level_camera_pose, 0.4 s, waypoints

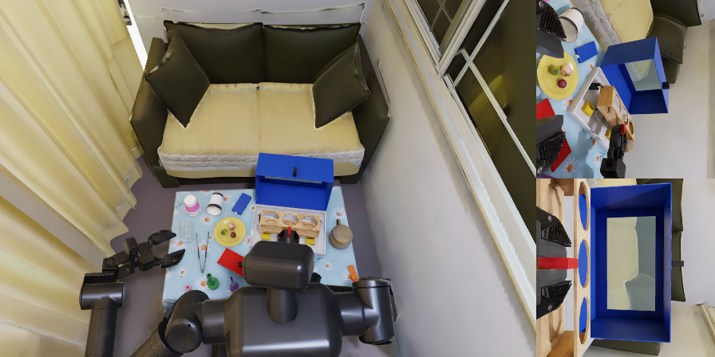R 97 1276 555, 11 18 98, 99 0 -12, 12. L -322 1143 458, 77 35 53, 57 0 -82, 65. Camera 1392, 1 84 55, 100 -1 0
R524819389511518598599500488012 L419786365577535553557500418065

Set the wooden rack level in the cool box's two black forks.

R524820389511517598599500489000 L419786364577535553557500418066
